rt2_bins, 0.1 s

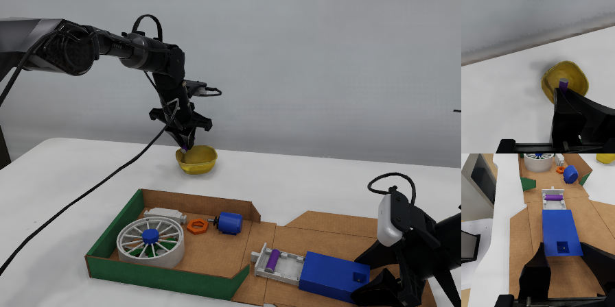R 271 -180 24, 10 69 -71, 99 -15 0, 64. L 575 183 74, 35 -5 -94, -21 -98 -2, 13. Camera -167 -73 435, 88 18 -45, 20 -98 0

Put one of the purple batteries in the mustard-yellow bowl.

0 128 128 128 128 128 128 195 128 128 128 128 128 128 255
